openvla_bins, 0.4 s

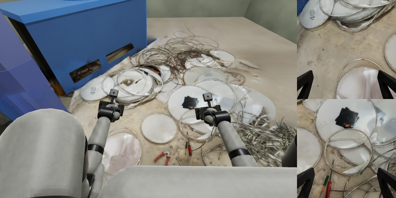R 343 72 807, 14 -5 99, 98 -16 -14, 89. L -216 49 807, -14 -7 99, 97 20 15, 89. Base. Camera 1054, 0 -70 -71

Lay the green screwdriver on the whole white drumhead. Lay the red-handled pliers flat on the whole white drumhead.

128 133 128 124 131 130 250 135 130 127 127 131 130 253 128 128 128
